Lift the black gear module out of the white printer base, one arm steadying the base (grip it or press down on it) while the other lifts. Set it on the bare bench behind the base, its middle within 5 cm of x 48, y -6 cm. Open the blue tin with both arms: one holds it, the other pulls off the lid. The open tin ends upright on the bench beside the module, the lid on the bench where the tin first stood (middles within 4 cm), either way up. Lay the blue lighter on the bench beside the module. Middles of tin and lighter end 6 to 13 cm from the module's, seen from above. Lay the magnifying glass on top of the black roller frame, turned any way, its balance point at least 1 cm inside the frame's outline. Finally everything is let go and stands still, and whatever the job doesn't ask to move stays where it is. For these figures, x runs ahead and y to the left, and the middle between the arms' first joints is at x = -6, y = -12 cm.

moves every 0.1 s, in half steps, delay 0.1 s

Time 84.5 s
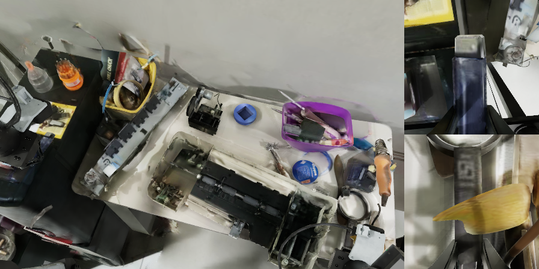C562 R586701276522583551594495467020 L415652317505599515594500467024

R489480513512496497490 L571516528492488502490
R491478514512496497490 L559514525492490502490
R492474518514496497490 L554512528497488503490
R493468522517496496490 L557508533499486504490
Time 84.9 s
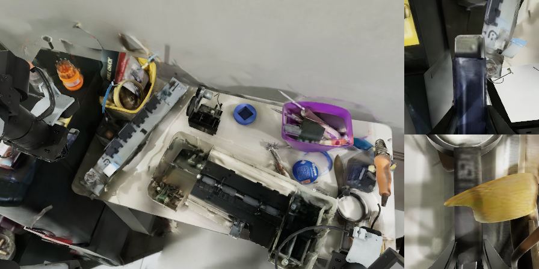C562 R584701275522583552594495468020 L427654321507599512594498467024

R492466525517494496490 L569504539501488504490
R492468525517496496490 L558502535501490504490
R492466525517496496490 L554502538501488504490
R491464523517498496490 L559502539501488504490
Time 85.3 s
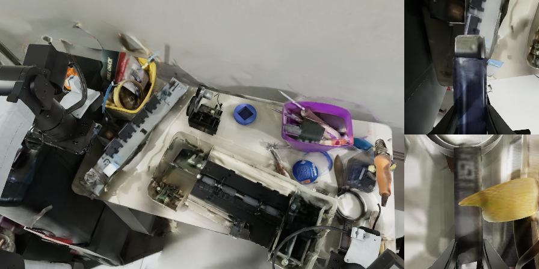C562 R583699276523581554595494469020 L438656325507599511595497468024

R493460524519498495490 L570504543501490506490
R495464524518498498490 L560504535501490504490
R493464522518498498490 L556504536503490503490
R491464523518498498490 L557504540503490503490
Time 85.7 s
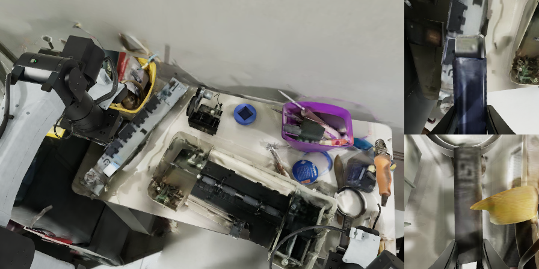C562 R582697277524578558595494469020 L449657331507599510595497468024

R490458525520498497490 L569506547503492503490
R493462522518498498490 L558508537501494504490
R493462522516498498490 L552514543503496503490
R491460523518498498490 L549518548503498503490
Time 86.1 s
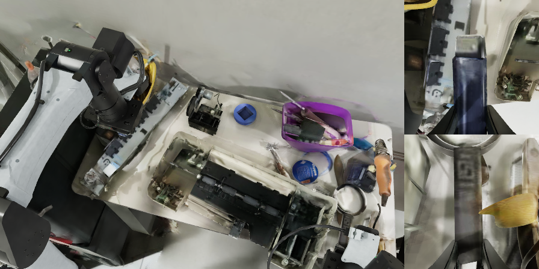C562 R581695278525575561595494469020 L460658337507599511595497468024

R491456523517498496490 L557522558505502503490
R495458522517500496490 L546520545505502503490
R495458522517500496490 L540526548505506503490
R495458522517502496490 L536528557507508502490
